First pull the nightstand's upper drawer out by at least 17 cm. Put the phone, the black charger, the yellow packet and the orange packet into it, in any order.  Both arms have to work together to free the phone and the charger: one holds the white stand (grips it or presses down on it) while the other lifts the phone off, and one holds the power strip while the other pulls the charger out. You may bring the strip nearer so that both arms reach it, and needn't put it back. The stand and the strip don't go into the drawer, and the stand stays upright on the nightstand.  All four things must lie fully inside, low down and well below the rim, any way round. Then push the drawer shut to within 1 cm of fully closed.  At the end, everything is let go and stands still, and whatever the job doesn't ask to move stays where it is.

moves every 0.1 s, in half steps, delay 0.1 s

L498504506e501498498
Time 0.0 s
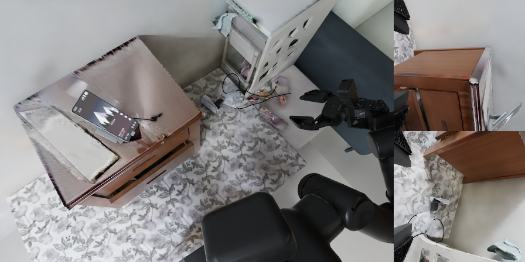C571 R583689341432561541552502585082e647675243 L404685212475527593597500526083e493705150

L496512522496502505500e502494491
L497524546493506509500e503488482
L504534569492510514500e507484475
L514540589493514515500e509478469
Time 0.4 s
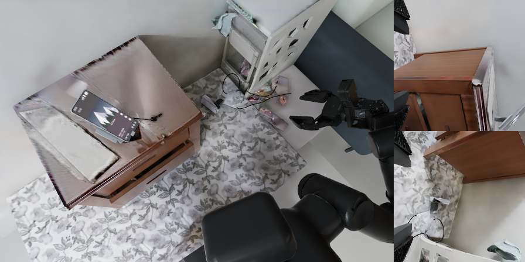C571 R583689341432561541552502585082e647675243 L403688217474528592597507525083e494703148

L529544603496516515500e510474465
L547544610503514512500e512470461
L567542610508514509500e518466461
L583536605515512504500e517464462
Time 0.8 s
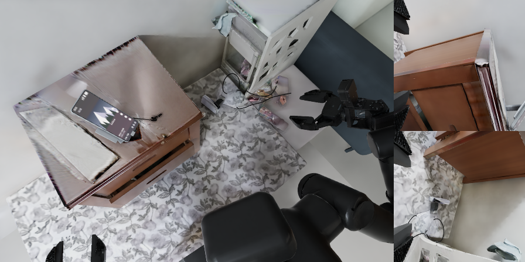C571 R583689341432561541552502585082e647675243 L407694237477525594596520518083e496698141

L593528592520510498500e518464463
L596522575522506492500e517464468
L588514556521502489500e516466469
L576508539517500488500e514470475
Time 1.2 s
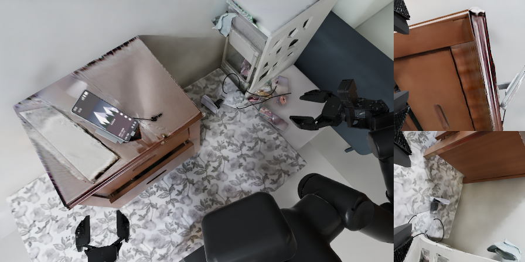C571 R583689341432561541552502585082e647675243 L423698254480511597597518518083e499691134

L557506524514500488500e511478483
L537502514509500492500e506486489
L518506506e502492494
L510502503
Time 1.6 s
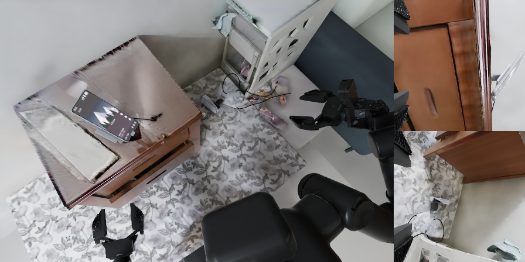C571 R583689341432561541552502585082e647675243 L432698258479504598597510520083e501687131

L506500502
L503500502
L503500502
L503500502
hold
L502502504e500502500
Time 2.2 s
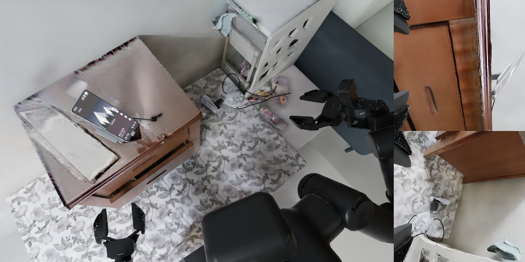C571 R583689341432561541552502585082e647675243 L432699259479504598597510520083e501687131

L503508512501494498500e499506504
L504518524501488498500e501510508
L513524535502486497500e500514513
L518526542504482495500e501518516
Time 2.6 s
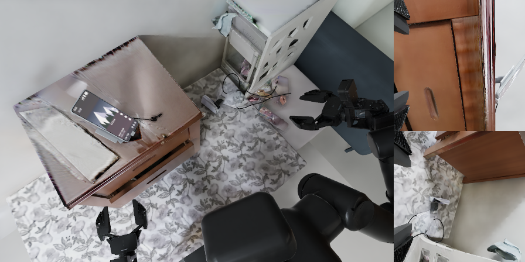C571 R583689341432561541552502585082e647675243 L433701263471503596596509528083e501689132

L527524546504480495500e501520518
L539520548504480495500e501522521
L547514547506480495500e501522521
L554508542506482495500e501520521
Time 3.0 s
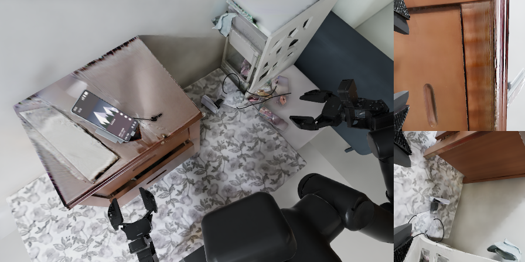C571 R583689341432561541552502585082e647675243 L437705270457502590590506543083e502692135

L559500535507482498500e501518518
L558494527507482498500e502516517
L557490521507486498500e502514514
L550486514506490499500e501510511
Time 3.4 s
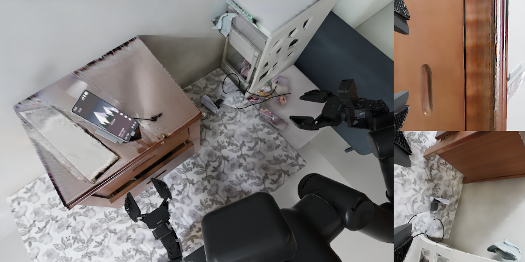C571 R583689341432561541552502585082e647675243 L447705276444498583583502556083e502695139

L539486508504492498500e501508508
L524492506e501504506
L512496504e500502503
hold
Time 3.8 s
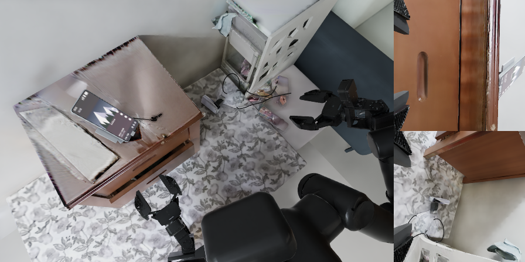C571 R583689341432561541552502585082e647675243 L453703277440497580580500560083e502697140

hold
hold
hold
R500500500500500500460 L493502509502500501460
R500500500500500500460 L485502519502498501460
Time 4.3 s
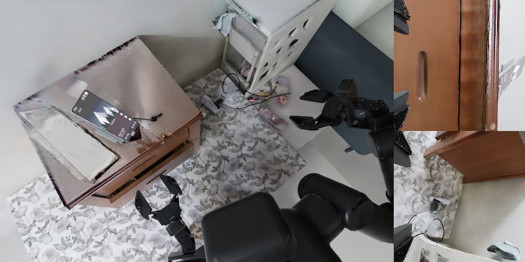C571 R583689341432561541552502585081e647675243 L453703277440497580580500560081e502697141

R500500500500500500460 L480502522500498500460
R500500500500500500460 L480502520500500500460e459520517
R500500500500500500460 L481502518500500500460e452518513
R500500500500500500461 L487502520500500500461
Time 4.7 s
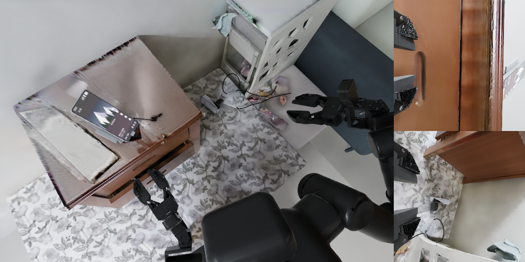C571 R583689341432561541552502585033e647675243 L449703281439497579579500561034e499701144

R500500500500500500473 L489502517500500500473
R500500500500500500489 L493502509500500500488
L491500508e474506508
L490500510e470508510
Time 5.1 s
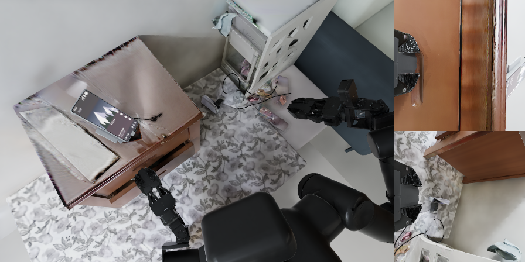C571 R583689341432561541552502585000e647675243 L448703284439497579579500561000e495703147

L493500512
L495502509
L494502508
L494500508
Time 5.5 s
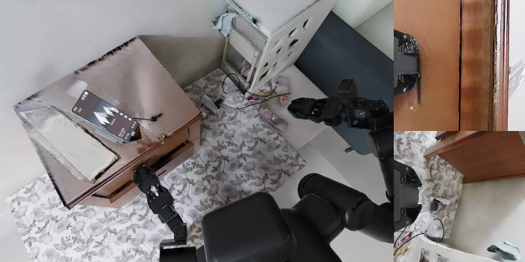C571 R583689341432561541552502585000e647675243 L446703286439497579579500561000e491704148

L493500509
L494502505e484504505
L496502502e483502502
L502498501
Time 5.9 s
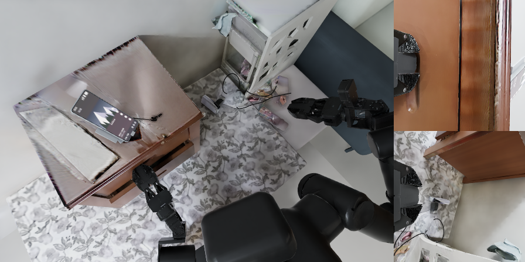C571 R583689341432561541552502585000e647675243 L445703287439497579579500561000e490705149

L502494501
L500492500
L500494500
L500494500
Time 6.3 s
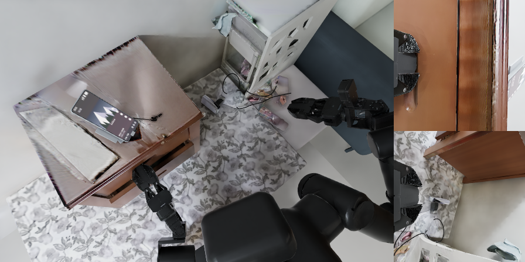C571 R583689341432561541552502585000e647675243 L445703287439497579579500561000e489705149

L500492500
Re504490495 L500490500
Re504490495 L500488500
L500484500e487500500
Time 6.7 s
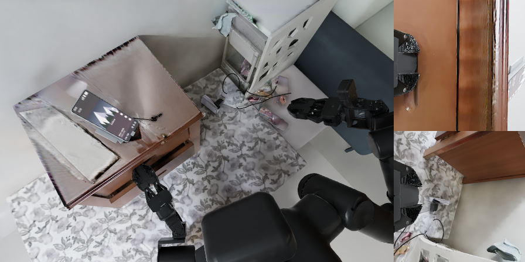C571 R583689340432561540552502585000e647675243 L445703287439498579579501561000e489705149

L500482500e487500500
L499480502
L499478502
L499480502
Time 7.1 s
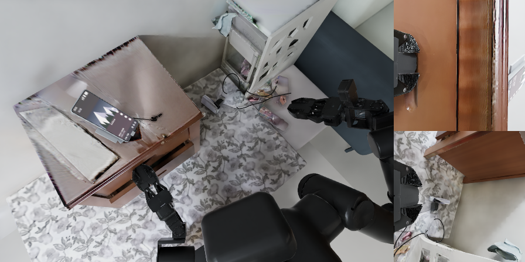C571 R583689341432561540552502585000e647674243 L445702287439499579579501561000e488704149

L499480502
L499480502
L499480502
L499480502
L499480502
L499482502
L499482502
L499482502
L499484502
L499484502
L499486502
L499486502
L499486502
L499486502
L499486502
L499486502
L499486502
L499486502
L499486502
L500484500
L500484500
L500484500
L501484498
L501484498
L501484498
L501484498
L501484498
L501484498
L502484497
L502484497
L502484497
L504484495
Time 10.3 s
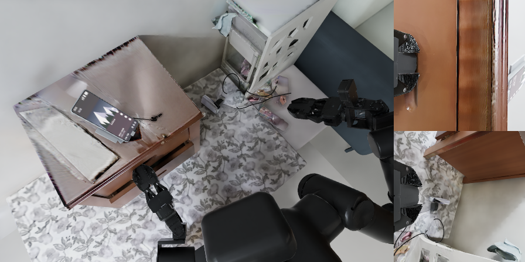C571 R583689341432561541552502585000e647674243 L446702286439499579579501561000e488704149

L504484495
L506484492
L509484489
L512484484
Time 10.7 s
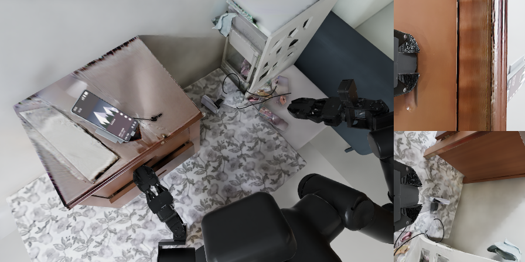C571 R583689341432561541552502585000e647674243 L446702285439499579579501561000e488703148

L515486481
L517486478506500502500
L520488475506500505500
L516488479506500505500
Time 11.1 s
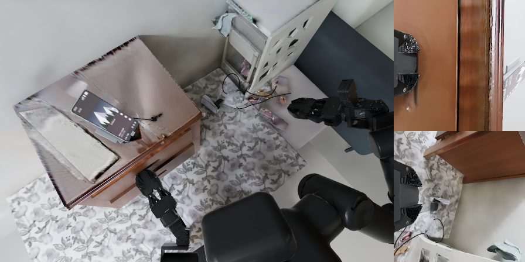C571 R583689341432561541552502585000e647674243 L449702282439498579579500561000e488701144

L516490479506500505500
L517490478506500505500
L516490479506500505500
L516490479506500505500
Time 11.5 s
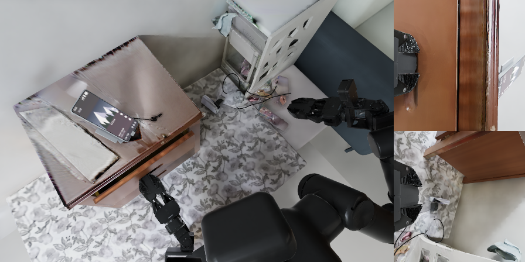C571 R583689341432561541552502585000e647674243 L452702278439495579579500561000e489698141

L518490476506500505500
L516490479506500505500
L516490479506500505500
L518490476506500505500
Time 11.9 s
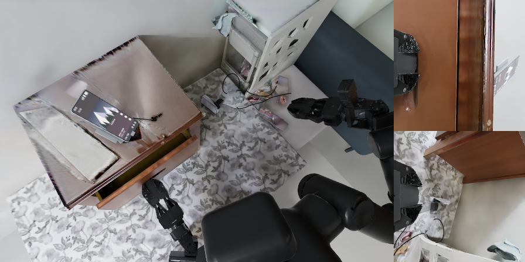C571 R583689341432561541552502585000e647674243 L455702274439492579579500561000e489696138

L516490479504500505500
L516490479504500505500
L518490476506500505500
L516490479506500505500
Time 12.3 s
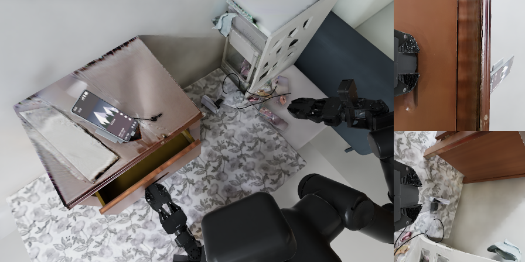C571 R583689341432561541552502585000e647674243 L458702270440489579579500561000e489694136

L516490479506500505500
L518490476506502505500
L519490479505502506500
L519490479
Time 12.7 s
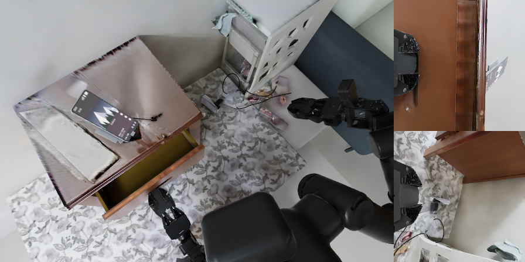C571 R583689341432561541552502585000e647674243 L461702266440486579580500560000e489692133

L518490476
L517490478502502501500
L519490479
L520490478503504502500
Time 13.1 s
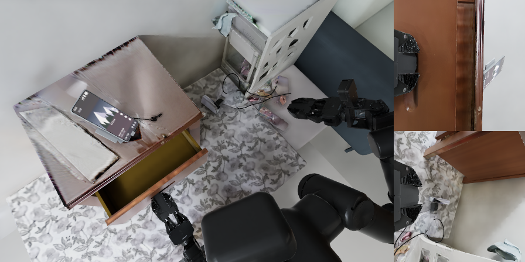C571 R583689341432561541552502585000e647674243 L464702262441485579580500560000e489689131

L519490479
L519490479
L521490476
L519490479500502503500
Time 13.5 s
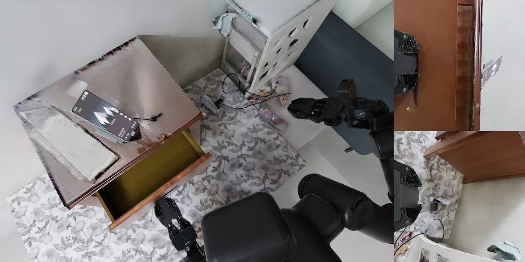C571 R583689341432561541552502585000e647674243 L467702258442485580581500559000e488686129

L519490479500504503500
L521490476
L519490479
L519490479503504502500
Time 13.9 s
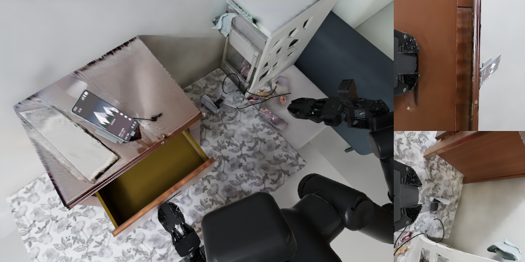C571 R583689341432561541552502585000e647674243 L470702254443485581582500558000e488682126

L521490476
L519490479
L519490479
L521490476
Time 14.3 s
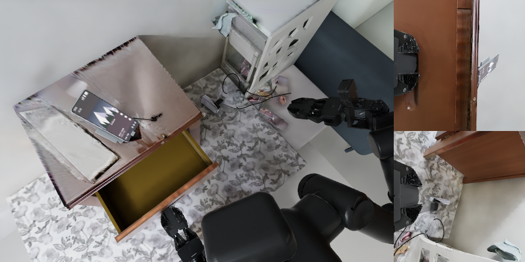C571 R583689341432561541552502585000e647674243 L473702250444485581582500557000e487680124

L520490478
L519490479
L519490479
L519490479
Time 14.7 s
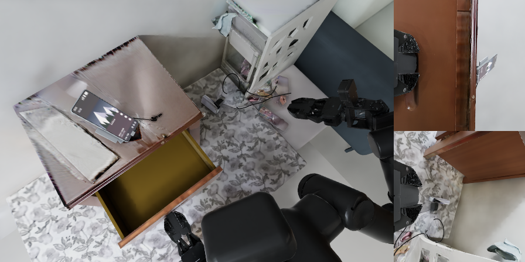C571 R583689341432561541552502585000e647674243 L476702246444485581582500557000e488677123

L514490485
L509496492
L505502496
L506506499
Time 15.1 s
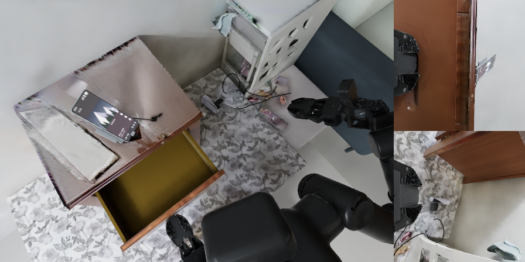C571 R583689341432561541552502585000e647674243 L477702244444484581582500557000e488676122

L504510498
L506510495
L508508493
L510508490
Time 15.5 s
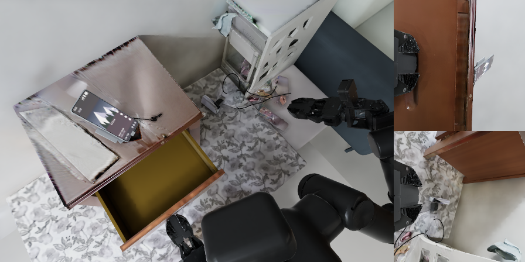C571 R583689341432561541552502585000e647674243 L477702245444482581582499557000e488677123

L513510487
L507540485487500500500
L508542486486500499500
L507540485486500499500
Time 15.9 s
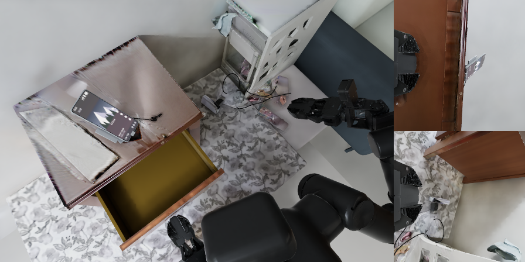C571 R583689341432561541552502585000e647674243 L479697244446477581583497555000e488677123

L507540485486498499500
L507538485487498500500
L505538486487498500500
L507530485486498499500
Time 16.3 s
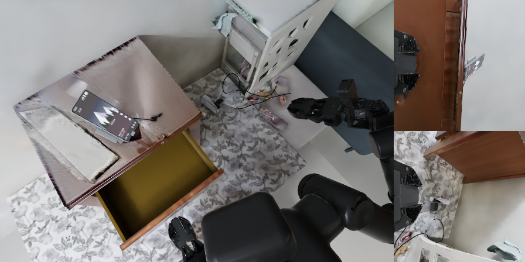C571 R583689341432561541552502585000e647674243 L480696242446477581583497555000e488676122

L508522483486498499500
L505528486486498499500
L503538490487498500500
L502540491487498500500
